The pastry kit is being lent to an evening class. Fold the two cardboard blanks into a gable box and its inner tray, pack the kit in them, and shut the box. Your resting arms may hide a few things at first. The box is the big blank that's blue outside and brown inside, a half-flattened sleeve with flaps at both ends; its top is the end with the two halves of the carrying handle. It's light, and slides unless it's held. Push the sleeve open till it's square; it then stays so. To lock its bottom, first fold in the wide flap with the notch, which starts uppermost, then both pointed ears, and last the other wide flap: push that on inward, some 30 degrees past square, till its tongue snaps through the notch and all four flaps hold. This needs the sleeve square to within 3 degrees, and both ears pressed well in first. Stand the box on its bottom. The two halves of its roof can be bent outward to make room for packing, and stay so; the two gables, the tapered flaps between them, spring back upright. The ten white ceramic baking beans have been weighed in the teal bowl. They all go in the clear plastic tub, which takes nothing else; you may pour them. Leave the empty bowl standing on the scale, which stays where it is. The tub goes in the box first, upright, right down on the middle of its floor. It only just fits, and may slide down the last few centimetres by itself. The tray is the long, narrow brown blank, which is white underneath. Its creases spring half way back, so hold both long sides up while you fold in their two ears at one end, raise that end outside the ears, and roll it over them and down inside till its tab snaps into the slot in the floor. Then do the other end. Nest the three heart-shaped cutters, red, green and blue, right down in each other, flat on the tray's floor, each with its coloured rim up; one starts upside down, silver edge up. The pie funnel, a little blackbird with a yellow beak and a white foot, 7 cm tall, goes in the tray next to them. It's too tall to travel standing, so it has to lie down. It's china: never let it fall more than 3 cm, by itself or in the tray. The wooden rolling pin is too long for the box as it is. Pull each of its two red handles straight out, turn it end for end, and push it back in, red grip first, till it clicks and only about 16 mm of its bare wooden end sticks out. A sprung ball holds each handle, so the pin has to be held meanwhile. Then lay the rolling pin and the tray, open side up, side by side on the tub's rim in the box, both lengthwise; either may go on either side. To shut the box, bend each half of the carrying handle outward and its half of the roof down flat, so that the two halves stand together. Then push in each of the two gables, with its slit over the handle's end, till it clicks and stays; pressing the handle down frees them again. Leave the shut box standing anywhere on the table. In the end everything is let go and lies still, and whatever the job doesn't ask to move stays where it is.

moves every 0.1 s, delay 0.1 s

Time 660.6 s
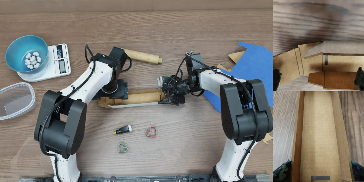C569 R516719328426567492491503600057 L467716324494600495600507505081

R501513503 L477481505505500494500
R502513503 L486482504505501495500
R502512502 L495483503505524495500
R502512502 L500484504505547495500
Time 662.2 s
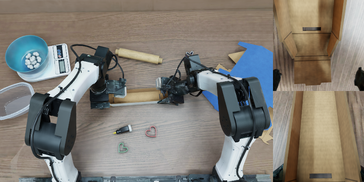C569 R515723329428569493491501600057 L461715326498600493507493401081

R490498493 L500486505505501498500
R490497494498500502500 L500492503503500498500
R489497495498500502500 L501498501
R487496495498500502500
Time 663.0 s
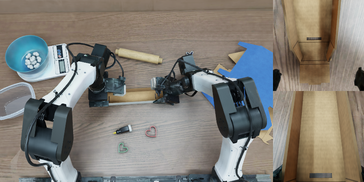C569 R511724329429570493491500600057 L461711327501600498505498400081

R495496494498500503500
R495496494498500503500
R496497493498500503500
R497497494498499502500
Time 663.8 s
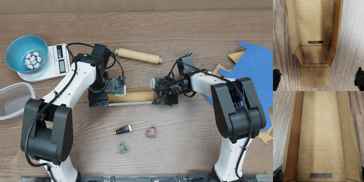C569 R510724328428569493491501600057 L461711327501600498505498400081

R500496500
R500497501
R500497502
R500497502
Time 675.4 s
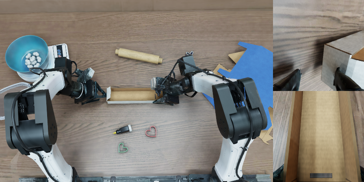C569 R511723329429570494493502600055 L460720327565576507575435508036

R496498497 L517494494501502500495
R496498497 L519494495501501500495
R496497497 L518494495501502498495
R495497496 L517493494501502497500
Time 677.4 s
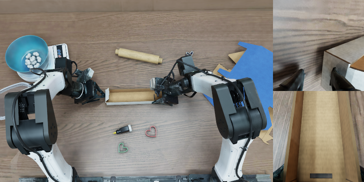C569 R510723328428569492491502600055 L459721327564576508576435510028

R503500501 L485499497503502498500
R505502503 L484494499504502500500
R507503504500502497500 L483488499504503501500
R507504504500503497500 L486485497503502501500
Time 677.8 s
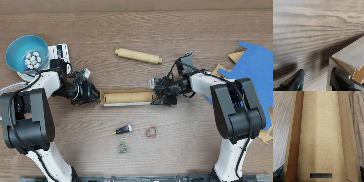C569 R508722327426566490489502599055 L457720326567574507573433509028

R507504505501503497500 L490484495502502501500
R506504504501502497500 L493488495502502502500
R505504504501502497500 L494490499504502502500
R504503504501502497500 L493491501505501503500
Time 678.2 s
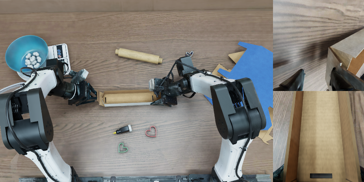C569 R509722327426567490489502599055 L456717324568573504573432510028

R504502503 L493491501505501503500
R503501503 L493491501504500502500
R502500502 L493491501504500502500
L494493501504500502500
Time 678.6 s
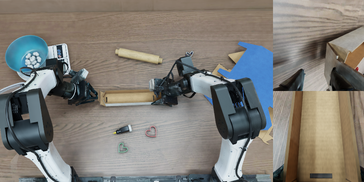C569 R510723327428569492490502599055 L455717325568573505573432508028

L495496500503500502500
R499498500 L497500499
R499498500 L498503498
R499498500 L499504498
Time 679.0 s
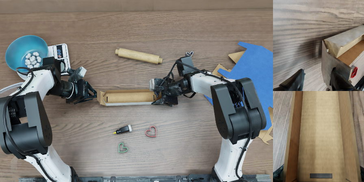C569 R510723328428569492491502600055 L454714325567574508573432506028

R499498500 L499503497
R499498500 L500503497
R499498500 L500502497
R499498500 L500502497
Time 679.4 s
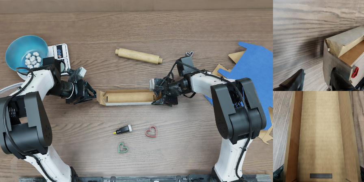C569 R510723328428569492491502600055 L454715325567574507574433506028

R499498500 L500501498
R499498500
hold
hold
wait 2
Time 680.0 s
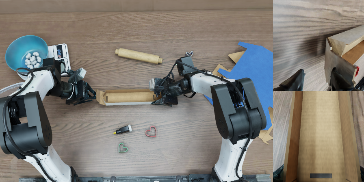C569 R510723328428569492491502600055 L454715325567574507574433506028

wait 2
L509498499499501500506
L517495497499502500506
L521498497499501500509
L525500499498501499506
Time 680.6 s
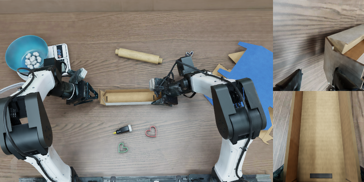C569 R510723328428569492491502600055 L455715324566575506574433506035

L522507498496500499506
L518512497495499499500
L512512501497498499500
L508511504498498499500
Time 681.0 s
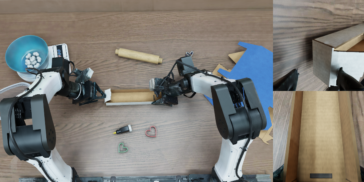C569 R510723328428569492491502600055 L460716325566575506575434504042

L507509503
R499499499 L507509500497499499500
L510508498497500499495
L513507497497501500495
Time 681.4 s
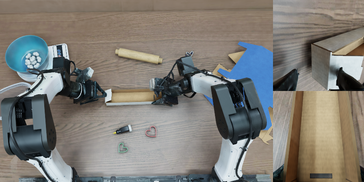C569 R510723328428569492491502600055 L461716326566575509575434505041

L515506497497501500500
L514505497497501501500
L512505498496500501495
L511505500496499502495
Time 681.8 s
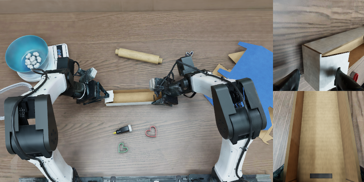C569 R510723328428569492491502600055 L464717326566575508575434504036

L508505501497499502493
L505505501498499502495
L503504501
L503504501
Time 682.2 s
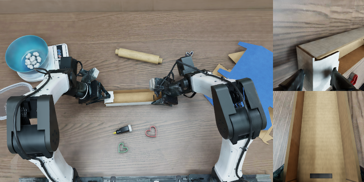C569 R510723328427568492491502600055 L465717326565576507576435506029

L503504501
L503504501
L503503500
L503503500
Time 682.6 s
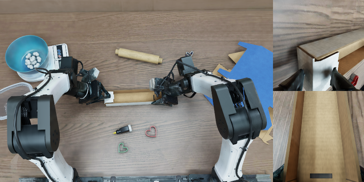C569 R510723328428569492491502600055 L465718326564577507577436506029

L503502500
L502502500
L502501499
L502501499
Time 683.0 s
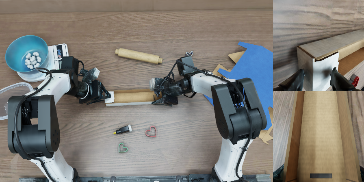C569 R510723328428569492491502600055 L465718326563577507577437506029

L502501499
L502501499
L502501499
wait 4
L501501500499500507500
L501502500498500515500
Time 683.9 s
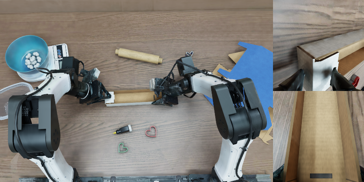C569 R510723328428569492491502600055 L465719326563578506577437507029

L500503501498500522495
R498498501 L498502503499499526495
R498498501 L496501502499499527495
R498498501 L495500502499499527500
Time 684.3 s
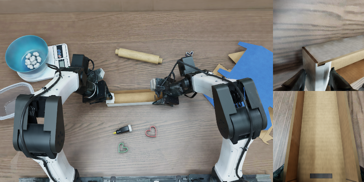C569 R511723328428569493491502600055 L466721326546589503589454507024

R498498501 L493498503500498527500
R498498501 L492498503500498527500
R498498501 L489498503500498528495
R498499501 L487499504499497528495
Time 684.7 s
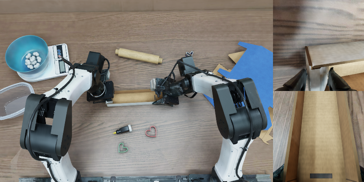C569 R511723328428569492491502600055 L465722325520598500598480506022

R499499501 L488500505500497520500
L489499505501497513500
L490497505502497507500
L490496506502498506500
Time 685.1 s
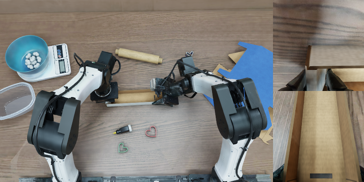C569 R510723328428569492492503600055 L465722325504600499600496506018

R500500502 L491496506502498505500
R500500502 L491496506502499505500
R500500502 L493496505502499504500
L493497504502499504500
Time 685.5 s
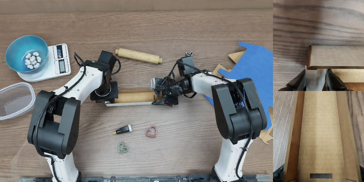C569 R510723328427568492492503600055 L464722325503600499600497507018

L495498503501500503495
R502501502 L496498502501500502495
R502502502 L497499502501500501492
R502502501 L498499502501500500493
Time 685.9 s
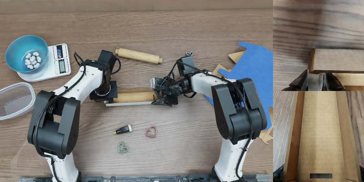C569 R510722328427568492492502600055 L463721326500600500600500508012

R502502501 L500499501500500499495
R502502501
R502502501
R502502500
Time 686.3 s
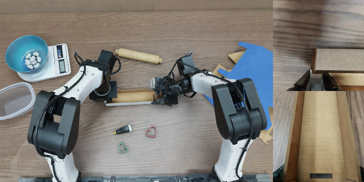C569 R510722328427568492491502600055 L462721326499600500600501506008

R502502500
R502502500
R502502500
R502502500
R502502500
R502502500
R501502499
R501502499
R501502499
R501502499
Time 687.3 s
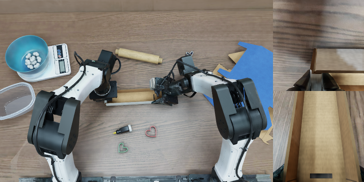C569 R510722328428569493491501600055 L463721326500600500600500506008

R500502499
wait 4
R500495502500500500514
R499489505502500501510
R497487505502499502516
R496485502502499502511 L498501501501504501500
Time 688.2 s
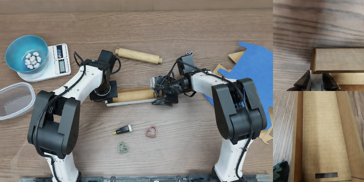C569 R510722329429570493491501600069 L463721325501600499599500511008

R499485501503499495506 L498501500501505501500
R504484502504499486500 L498501499500505501500
R508486504505499480500 L498501499500504501500
R510489506506498477500 L498501499500503502500
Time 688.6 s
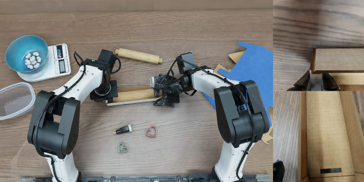C569 R512720328436576492492503600077 L464721326501600499600499510008

R514495506505499477500 L498501499
R516498505504500478500 L498501498
R515499505504500482500 L499501498
R508497506504500489500 L500501498
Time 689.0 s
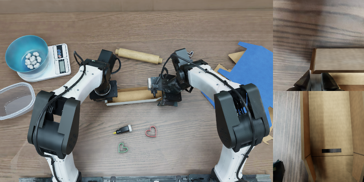C569 R517720327456590492491505599077 L463721326500600500600500508008

R502494507504500494500 L500501498
R498493505503500498500 L500501498
R495492504 L500501498
R494492503 L500501498
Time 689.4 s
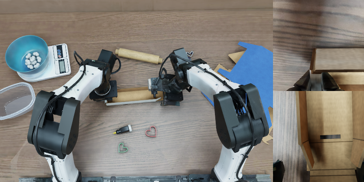C569 R520721328464593493492504600077 L463721326500600500600500508008

R494492503 L500501498
R495492503502500502495 L500501498
R496494502501500502495 L500501498
R497496501500500501494 L500501498
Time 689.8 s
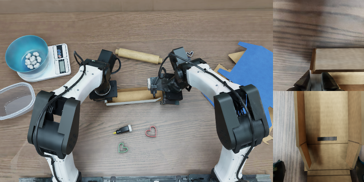C569 R519720329464593495491502600074 L463721326500600500600500508008

R498499500499500501494
R498500499499500501494
R499501499499500501494
R499501499499500501494
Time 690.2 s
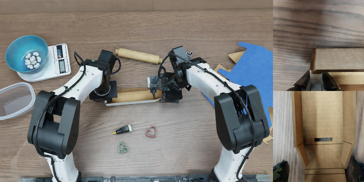C569 R519719329464593495491502600066 L463721325499600499600501508008

R500501499500500501494
R500501499500500500494
R501502498499500500494
R501502498499500500494
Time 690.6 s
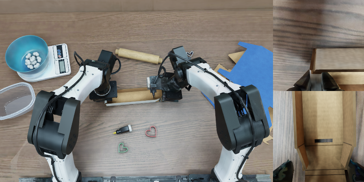C569 R518719329463593495491502600057 L463721325499600499600501508008

R501502499500500500494
R501502499500500500494
R501502498499500500494
R501502498499500500494
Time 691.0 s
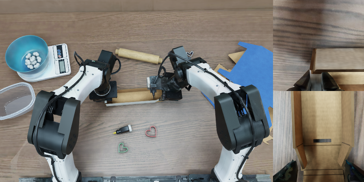C569 R518719329463593495491502600048 L463721325499600499600501507008

R501502498499500500495
R501502498
R501502498
R501502498
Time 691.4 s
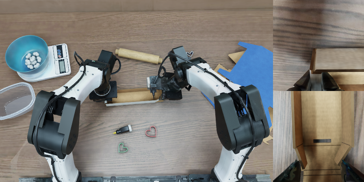C569 R518719329463593495491502600043 L463721325499600499600501507008

R501502498
R498502498
R495502498
R492502498500499499500
R491502498
R490502498500499499495
R491502499500499499495
R492502500500500499494
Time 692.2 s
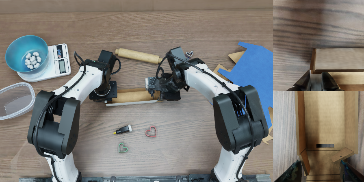C569 R517719328463593494491503600040 L463721325499600499600501507008

R493501502500501499494
R495501503500501500494
R496501503501501500494
R496501503501500500494
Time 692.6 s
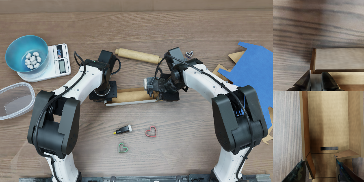C569 R516719328463593494491503600031 L462721325499600499600501509008

R496502503501500500495
R497502503
R498501504
R498502503
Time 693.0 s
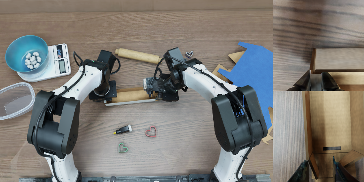C569 R515719328463593494491503600026 L462721326499600499600501510008

R499502503
R499502503 L502500500
R500501502 L503500499
R500500502 L503500499
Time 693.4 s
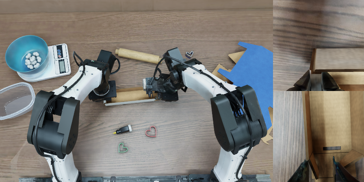C569 R515719328463593494491503600026 L461721326498600500600502510008

R500499502 L503500499
R500499502 L503500499
R500499502 L503500499
R500499502 L503500499
R500499502 L502500499
R500499502 L502500499
R500499502 L502500499
R505495503 L502500499
R511490503502501500500 L502500499
R511487502 L502500499
R509484500500499500500
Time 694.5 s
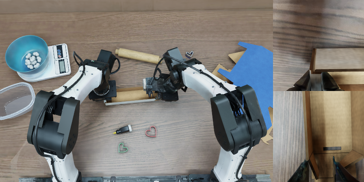C569 R515719328464593494491503600026 L462721326499600500600501509008

R508484500
R506485503
R505488507504499501513 L498500500
R504488510503499501513 L498500500
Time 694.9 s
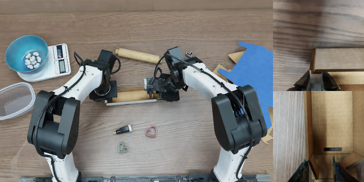C569 R516718327465593491491506599029 L463721326500600500600500507008

R504490510503499501506 L497500500
R504493509502498501514 L497500501
R504495508501497501514 L497500500
R505495505500497501520 L497500500
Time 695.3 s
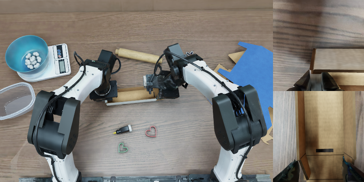C569 R515716330464593494490503599048 L463721326500600500600500508008

R505496502500496501514 L497500500
R507499496498497500507 L497500500
R507502493497498500500 L497500501
R507503492496499500500 L497500501
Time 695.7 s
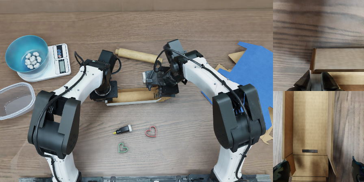C569 R515714333463593496487499599065 L463721326500600500600500506008

R507503493496499500500 L497500501
R507503493497499500500 L497500501
R506502495 L498500501
R503502495
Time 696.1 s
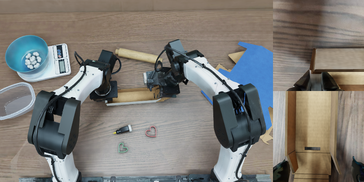C569 R516714333464593495487500599065 L463721326500600500600500506008

R502502495
R502502494
R502502495
R502502495
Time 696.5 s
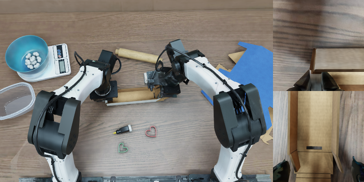C569 R516714332463593494486501599065 L463721326500600500600500507008

R501501497
R501500499
hold
R500498501
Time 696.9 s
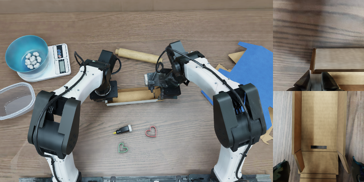C569 R516715331464593493486502599065 L463721326500600500600500507008

R500498501
R500498500
R500498500
R500498500
R500498501
R500498501
R503498501500502500516
R506499500500504500516
R506499500500503500508
R503498500
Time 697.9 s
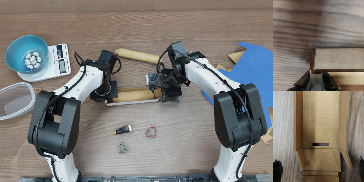C569 R518716330464593492487503599081 L463721326500600500600500507008

R501503501
R502507500
R502509500
R501506501
